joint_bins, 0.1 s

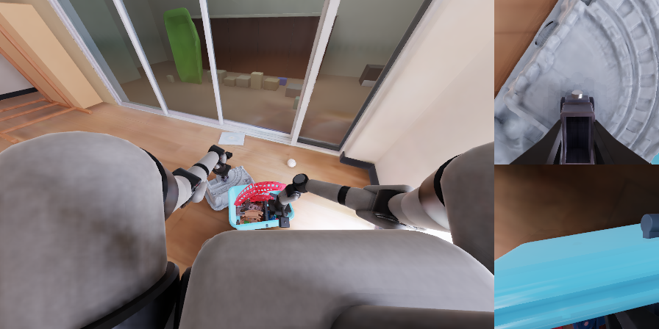R joints -26 30 -57 -77 -73 -50 -45, 366 -79 76, -17 17 -97, 0 99 17, 39. L joints -31 9 -21 -52 3 54 -23, 602 197 129, 26 -10 -96, -41 -91 -2, 22. Torso joints 40. Base. Camera 62 58 772, 70 0 -72, 0 -100 -1

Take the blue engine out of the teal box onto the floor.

129 126 129 130 125 128 130 110 128 127 129 130 127 127 128 0 128 128 128 128
